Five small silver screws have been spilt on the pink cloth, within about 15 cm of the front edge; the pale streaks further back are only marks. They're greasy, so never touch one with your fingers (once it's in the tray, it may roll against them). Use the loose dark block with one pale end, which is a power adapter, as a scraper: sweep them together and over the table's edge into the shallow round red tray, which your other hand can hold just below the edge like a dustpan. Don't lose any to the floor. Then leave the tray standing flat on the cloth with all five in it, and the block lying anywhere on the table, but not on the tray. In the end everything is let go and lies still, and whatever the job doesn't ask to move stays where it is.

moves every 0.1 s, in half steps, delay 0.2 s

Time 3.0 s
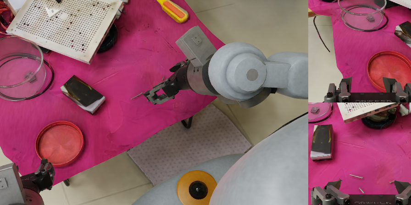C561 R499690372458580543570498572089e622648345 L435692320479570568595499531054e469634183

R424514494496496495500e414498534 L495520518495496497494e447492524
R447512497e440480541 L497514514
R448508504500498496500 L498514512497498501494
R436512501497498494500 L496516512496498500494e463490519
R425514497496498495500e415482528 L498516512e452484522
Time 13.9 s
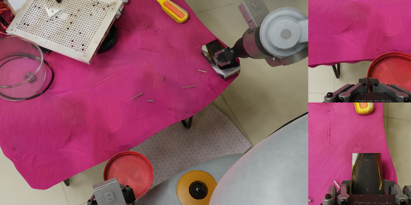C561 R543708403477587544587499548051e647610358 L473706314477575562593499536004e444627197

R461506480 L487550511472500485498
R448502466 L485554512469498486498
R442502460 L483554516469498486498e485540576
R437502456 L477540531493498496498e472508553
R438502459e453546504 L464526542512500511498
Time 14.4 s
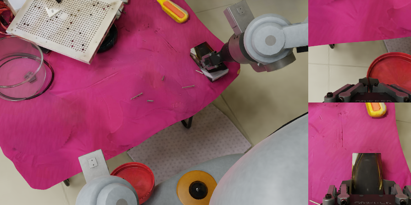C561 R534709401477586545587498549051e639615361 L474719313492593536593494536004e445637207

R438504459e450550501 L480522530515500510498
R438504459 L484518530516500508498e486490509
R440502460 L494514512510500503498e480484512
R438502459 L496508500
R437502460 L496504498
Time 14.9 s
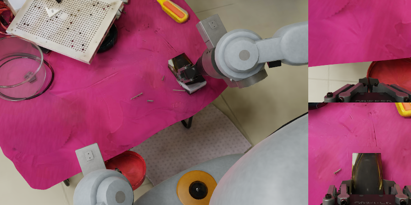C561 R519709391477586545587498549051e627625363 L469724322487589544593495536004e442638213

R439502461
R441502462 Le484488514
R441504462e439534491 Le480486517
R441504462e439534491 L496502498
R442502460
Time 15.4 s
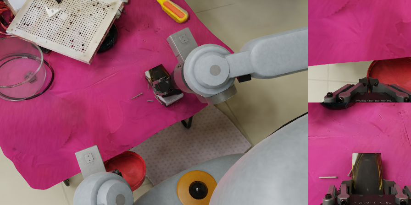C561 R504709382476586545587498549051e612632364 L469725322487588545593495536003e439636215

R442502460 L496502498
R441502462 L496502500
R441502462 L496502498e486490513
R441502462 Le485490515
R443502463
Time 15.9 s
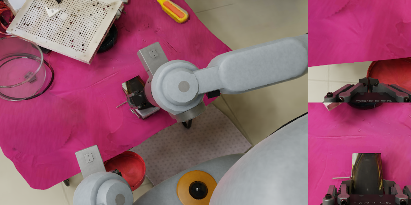C561 R490709373476586544587499549051e597639362 L469725322487589545593495536003e438635216

R444502464
R455502470e443496497
R463502476e452490502
R483486493501496498490
R495470504 Le490494511
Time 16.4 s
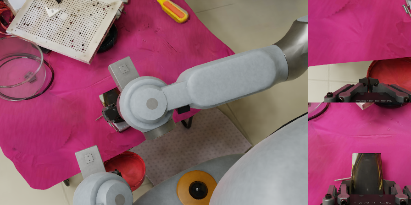C561 R477709365476587544587499549051e583640359 L468725322487589545593495536003e436633217

R494474515500480500490 Le490494511
R484486517500464500490e524454540
R489496521503460499490e528448542
R489494521504460500490
R492496520503462499490
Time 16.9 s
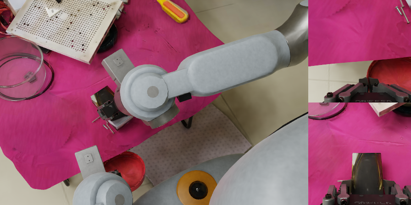C561 R473706365469587538577499564051e584634364 L468725322487589545593495536003e435632218

R489496521503462499490
R488496523502460501490
R491498525503462499490e507424538
R492500528503462499490e497416539 Le493496510
R489496530505460498490 Le492494511
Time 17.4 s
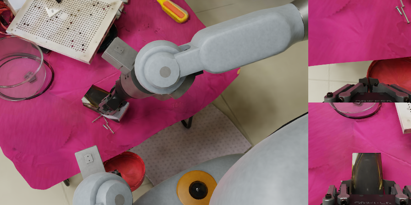C561 R468706367456587524548500588051e589623372 L468725322487589545593495536003e435632218

R494498533504462497490
R491498527503462499490
R491498529503462499490e474422520
R492500528503462499490e461416518
R490498533505462498490
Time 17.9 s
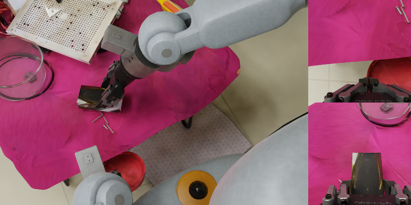C561 R464706368450586508516500599051e589609378 L468725322487589545593495536003e434631219

R489500530505462498490
R488500528504466500490
R489500526503470499490
R491502522503476499490e463476497
R490502519503480499490
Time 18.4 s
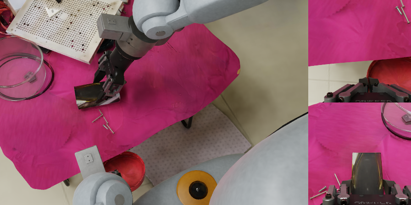C561 R462706371451587489478499597051e579595380 L468725322487589545593495536003e434631219

R492504516503480499490
R492504516502480501490
R493502514502482501490
R495500513503492499490
R496498507e501510498 Le495498509
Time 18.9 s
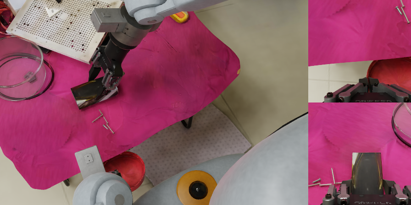C561 R460707373454587480459499591051e572592379 L468725322487589545593495536003e434631219

Re504510500 Le495498509
R496498498
hold
hold
hold
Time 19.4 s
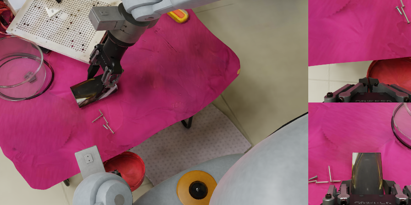C561 R460707374455587481457498590051e571593378 L468725322487589545593496536003e433631220

R493506492
R488514485
R493512469
R503504461
R517502446e531518505
R526502441e539520507
R527500435
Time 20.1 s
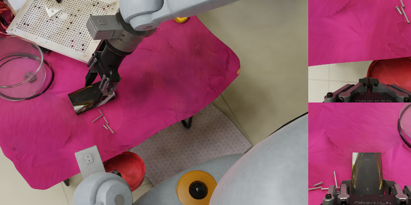C561 R459709369455587481457497590051e571595378 L468725322487589545593496536003e433631220

R528502433
R530502434
R532502435
R530502439
R528502442
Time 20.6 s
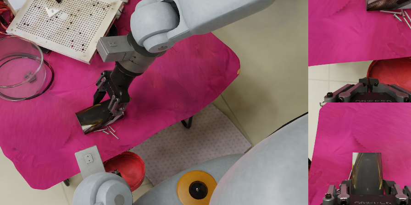C561 R465709355454587481457497590051e579597379 L468725322487589545593496536003e433631220

R522502453
R520502461
R518502466e501486503
R517502468e496482503
R518502469
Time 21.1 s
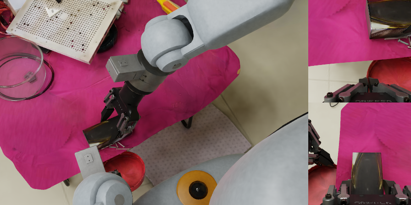C561 R470709344454587481457498590051e583598380 L468725322487589545593496536003e433631220

R519500467
R513500480
R511502483e493484501
R511502483e490480502
R512502481
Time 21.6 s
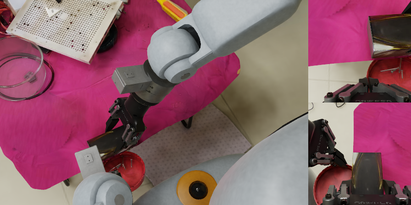C561 R473709338454587480457498590051e583596380 L468725322487589545593496536003e433631220

R509502487
R505490496
R502478501e494468503
R500480504e492470503
R498490504
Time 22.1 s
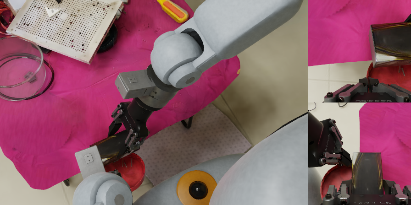C561 R475708335455587480457499590051e582594380 L468725322487589545593496536003e433631220

hold
hold
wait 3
R502500505500502500490 L507494486493500496498
R505500512500506500490 L515490472486500493498
R513500523500510500490 L518480471482500491498
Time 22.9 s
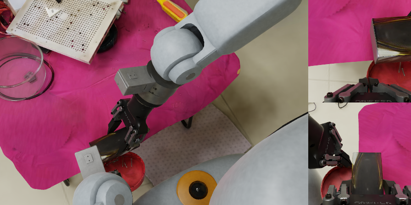C561 R475706336455587480457498590051e582590381 L469725321488589543593495536003e433631220

R518500530498514499490 L519476467481500490498
R520502535498516499490e521484504 L511458483502502501498
R521502538500518500490e521482502 L502444496523502512498
R524500544502518501490 L509442491528502512498
R525500543500518500490 L513442489526502511498
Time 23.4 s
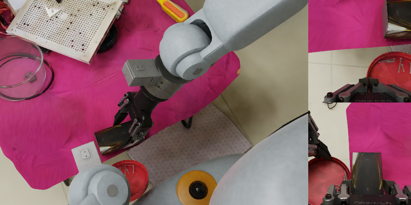C561 R477706341453587484466499594051e585590381 L470720315491593534593495538003e431628220

R526500541500518500490 L506444492526502511498
R524500540500518500490 L505448494526502511498
R523500537498518499490e522490500 L486472513515502506498
R522500536498518499490e520488501 L469492533504502500498
R515500528503512499490 L462496534
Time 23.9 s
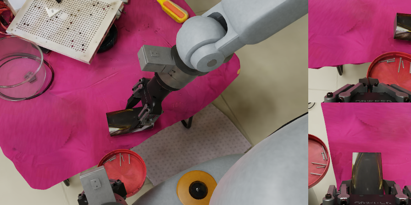C561 R483706353451587493483498598051e594588382 L470705315480579558593498536003e429618211

R511500522502508501490 L458498537503500504498
R512502515500508500490 L456504545504500502498
R512502520498510499490 L448500552e503516506
R510504512498506499490e502492501 L449502550e505518507
R508506511500504500490e497490501 L452502549504500502498
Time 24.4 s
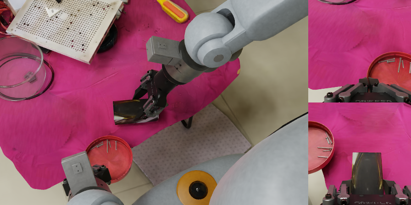C561 R486706360450587498493498600051e597587382 L460705324479577560593498535003e428617213

R507506513503504499490 L451502547
R504504509 L470502527
R503504504 L476502524
R503506504498502499490 L481504524502500501498
R503506504 L478504525
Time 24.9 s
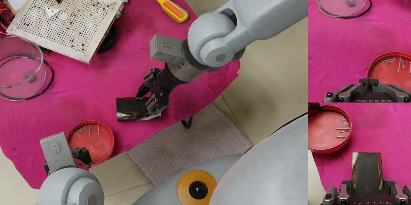C561 R488707362450587500496498600051e597586382 L450706333478576561593499536003e429619215

R503506504 L484504518
R504506502 L487502516
R504506502500502500490 L492506511
R504508502 L496510507
R504508502e496496500 L497510505
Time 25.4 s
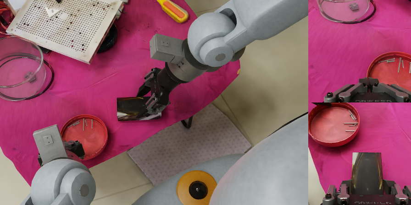C561 R488708362450587500497498600051e597586382 L446707338477575562593499536003e429622217

R504508505e496496500 L497510505
R503506506500502500490 L497510505
R502502505 L498508504
R503502504 L501504503
R503502504
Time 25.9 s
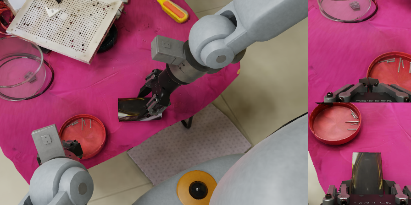C561 R488709363450587500498498600051e596586382 L445709339477575562593499536003e429623217

hold
hold
hold
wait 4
R500502500500500500519 L502502501500500500514
R500502500500500500519 L500502500500500500512
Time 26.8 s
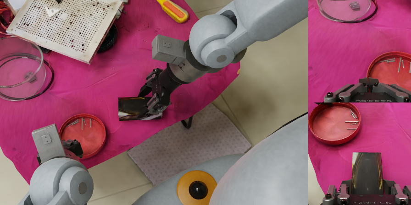C561 R489709363450587501499499600051e597586382 L445710339478575562593499536003e429623218

R501500498500500500516 L500500500500500500509
R501500498500500500505
hold
hold
hold
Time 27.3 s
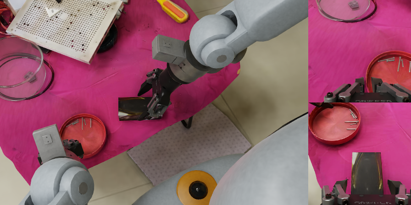C561 R489709363450587501499499600068e598586382 L445710339478575562593498536014e429623217

R504478500 L500476496
R507456499 L503456490
R519430503502500501509 L511434474502500501509
R531416505502500501509 L519424460502500501509
R536424505502500501512 L521434459501502498512
R530436502500500500508 L522446466501502498507
R516466499500500500505 L512470481e499476484
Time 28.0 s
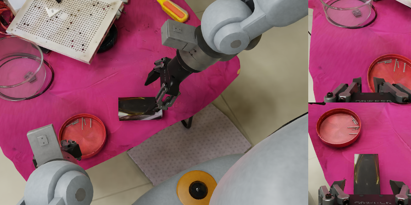C561 R494696363450587501499498600076e605579381 L446698333477575562593499536023e427614213

R504488502 L507488495
hold
hold
hold
hold
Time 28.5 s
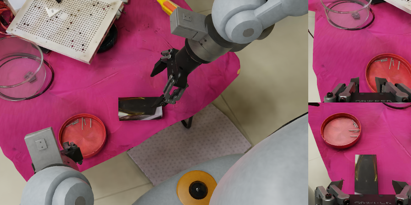C561 R497690363450587501499499600082e610574380 L448692329478575562593499536028e426608210

hold
hold
hold
hold
hold
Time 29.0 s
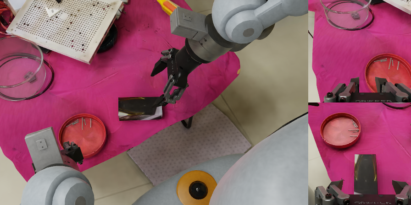C561 R497690363450587501499498600082e610574380 L448692329478575562593498535028e426608210

hold
hold
hold
hold
hold
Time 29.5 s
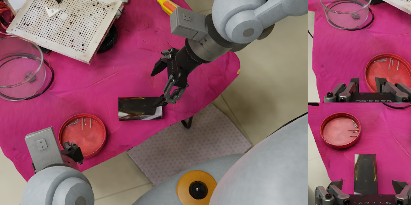C561 R497690363450587501499498600082e610574380 L448692329478575562593498535028e426608210

done
